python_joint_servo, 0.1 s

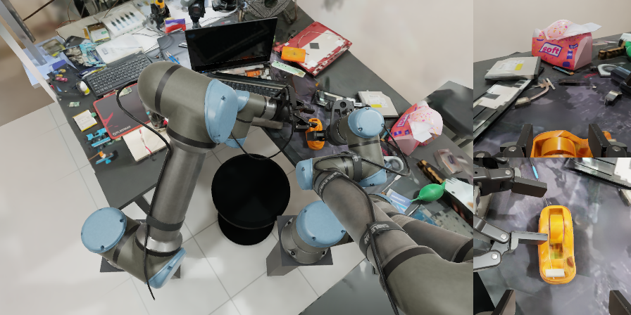R joints -80 -60 -156 -30 87 9, 324 -376 109, 42 0 -91, 0 -100 0, 87. L joints -120 -135 -108 24 39 33, 413 -351 100, 2 -93 -38, -100 -3 0, 55. Camera -187 -42 972, 46 -3 -89, -3 -100 1
right.servo_j([-1.397, -1.046, -2.726, -0.532, 1.514, 0.155])
right.gripper.move(0.087)
left.servo_j([-2.094, -2.360, -1.882, 0.411, 0.683, 0.569])
left.gripper.move(0.055)

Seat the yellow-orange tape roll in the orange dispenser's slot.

right.gripper.move(0.088)
left.servo_j([-2.048, -2.240, -1.958, 0.329, 0.648, 0.617])
left.gripper.move(0.088)
